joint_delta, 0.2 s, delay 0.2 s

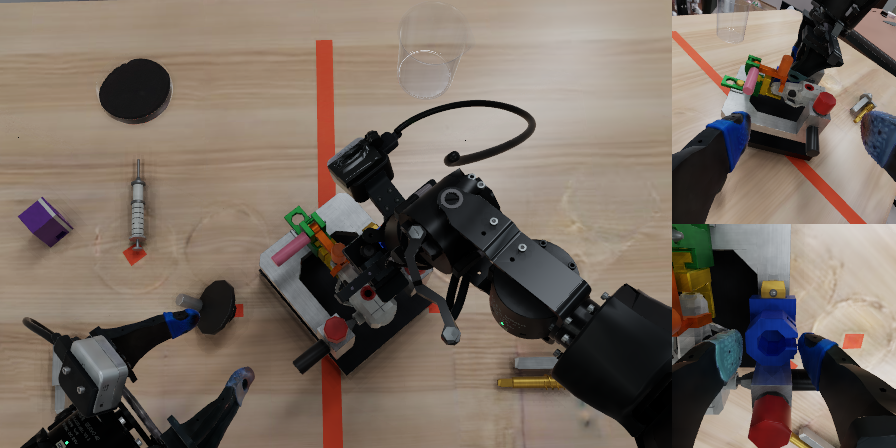R joints 47 24 -68 71 51 -5 -65, 336 -66 83, 19 14 -97, 61 -79 0, 37. L joints -7 -62 67 96 -52 -13 -36, 233 89 167, 62 -77 -16, -71 -63 31, 69. Camera 129 -4 816, 30 -1 -95, -4 -100 0

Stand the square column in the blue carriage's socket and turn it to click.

R524531517584517474445499 L500500500500500500500501
